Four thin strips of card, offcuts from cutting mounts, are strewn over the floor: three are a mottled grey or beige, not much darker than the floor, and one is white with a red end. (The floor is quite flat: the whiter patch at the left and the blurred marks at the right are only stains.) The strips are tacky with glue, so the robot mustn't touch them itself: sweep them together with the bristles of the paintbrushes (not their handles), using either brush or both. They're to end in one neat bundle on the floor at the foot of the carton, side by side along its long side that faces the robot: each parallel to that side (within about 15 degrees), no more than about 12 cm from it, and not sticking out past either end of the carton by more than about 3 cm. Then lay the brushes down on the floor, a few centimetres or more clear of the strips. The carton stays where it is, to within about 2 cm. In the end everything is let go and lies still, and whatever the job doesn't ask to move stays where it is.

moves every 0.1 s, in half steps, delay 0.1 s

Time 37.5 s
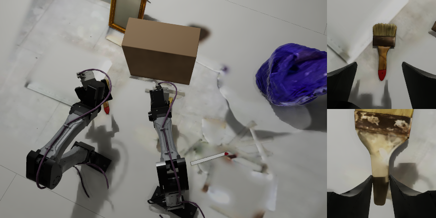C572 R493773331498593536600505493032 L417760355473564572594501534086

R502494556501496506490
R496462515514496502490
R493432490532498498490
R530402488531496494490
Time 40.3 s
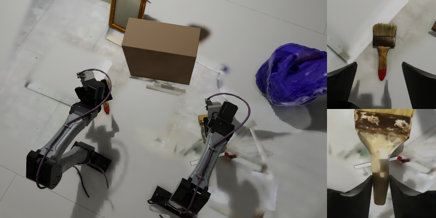C572 R554754300508598521599490510032 L417760355473564572594501534086

R520490449499484507490
R512500459502484508490
R506508466502484510490
R506512466501488511490
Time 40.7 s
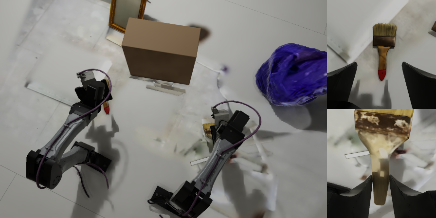C572 R560754291506598517599492514032 L417760355473564572594501534086

R503508474502488510490
R499506478502490510490
R494506483502490510490
R493504486504492509490
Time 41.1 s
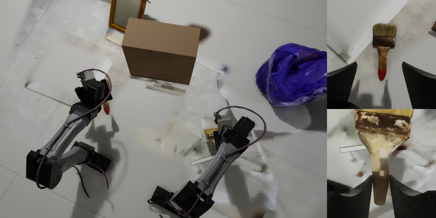C572 R563757286503599515598494518032 L417760355473564572594501534086

R491504486504494509490
R492504488504494509490
R494502487504494509490
R492500493504494509490
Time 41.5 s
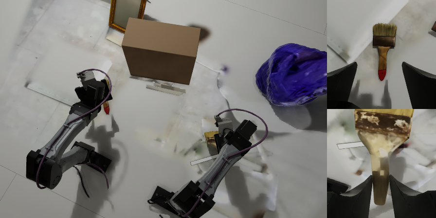C572 R564758284502599514598495519032 L417760355473564572594501534086

R489498496506496508490
R487498500506496508490
R485498501504498509490
R485496501506498508490
